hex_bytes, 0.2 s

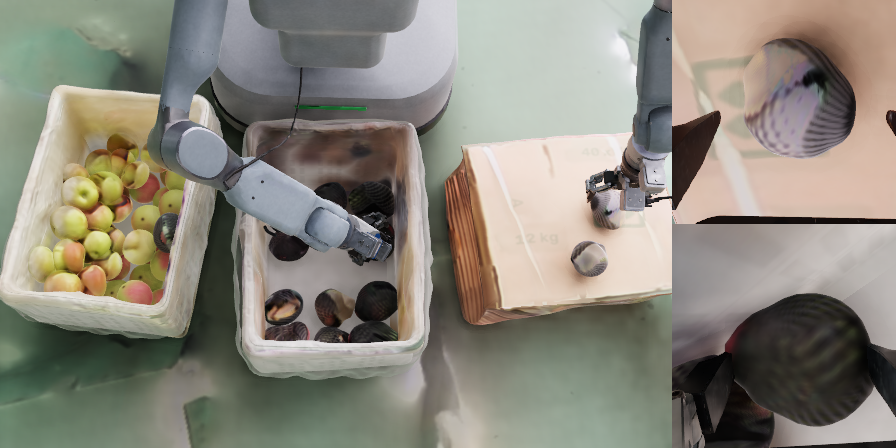R 134 1854 629, 43 89 19, -45 39 -81, 78. L 612 1674 658, 0 99 -11, -100 0 4, 100. Camera 1924, 2 94 34, 100 -2 0

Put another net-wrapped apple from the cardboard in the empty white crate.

7FA7F98198008008004AB8017FB828800800800023
